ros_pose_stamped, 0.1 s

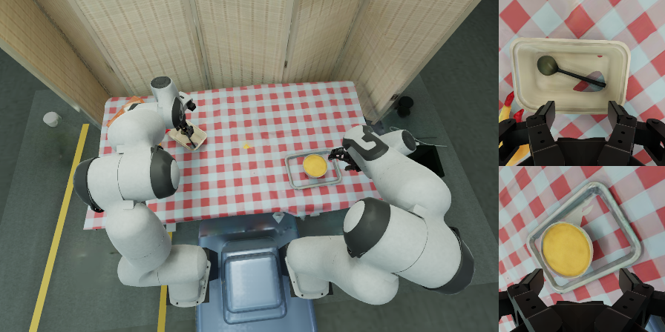R 367 -406 153, 17 33 -93, -42 -83 -37, 85. L 580 266 122, -2 1 -100, -61 -79 1, 60. Camera -23 -8 1141, 38 -2 -93, -6 -100 0
right_pose: {position: {x: 0.3674, y: -0.4059, z: 0.1529}, orientation: {x: -0.955, y: 0.228, z: -0.047, w: 0.185}}
right_gripper: {position: 0.0850}
left_pose: {position: {x: 0.5799, y: 0.2659, z: 0.1225}, orientation: {x: 0.947, y: -0.322, z: -0.011, w: 0.001}}
left_gripper: {position: 0.0602}

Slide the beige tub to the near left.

right_pose: {position: {x: 0.3675, y: -0.4059, z: 0.1530}, orientation: {x: -0.955, y: 0.228, z: -0.047, w: 0.185}}
left_pose: {position: {x: 0.5796, y: 0.2592, z: 0.1208}, orientation: {x: 0.942, y: -0.335, z: -0.001, w: 0.000}}
left_gripper: {position: 0.0601}
